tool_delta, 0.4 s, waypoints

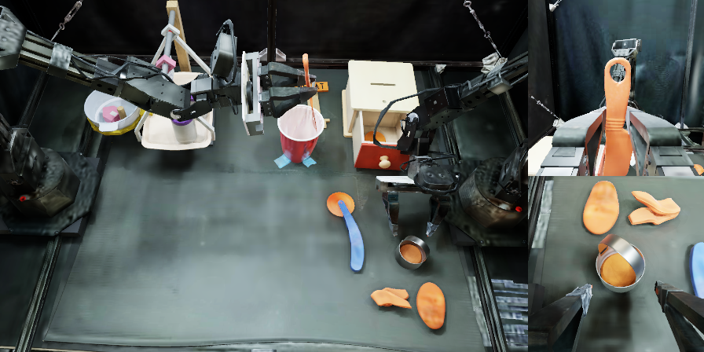R 296 762 342, -2 64 -76, -100 0 3, 62. L 74 492 473, 98 -19 2, 1 -1 -100, 19. Camera 812, 0 85 52, 100 0 0

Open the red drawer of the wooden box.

R498499552500500500501 L500500500500500500481
